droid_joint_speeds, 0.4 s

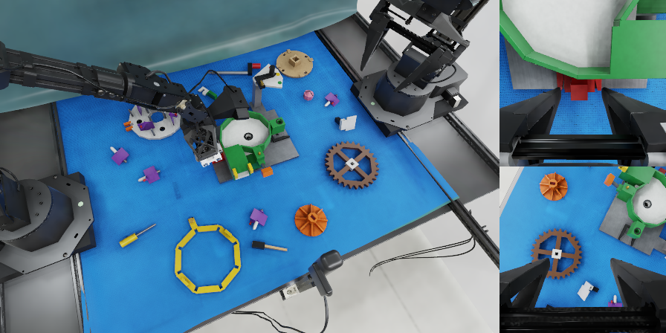R joints 19 -45 37 0 63 -7, -77 -239 283, -17 50 -85, 90 42 7, 64. L joints 6 13 27 -4 37 10, 33 73 45, -1 -20 -98, -100 3 1, 42. Camera -331 135 646, 42 -20 -89, -39 -92 2

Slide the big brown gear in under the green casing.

[0.15, 0.33, 0.16, 0.01, -0.08, 0.27, 0.25, 0.00, -0.35, -0.02, 0.02, 0.27, 0.01, 0.34]
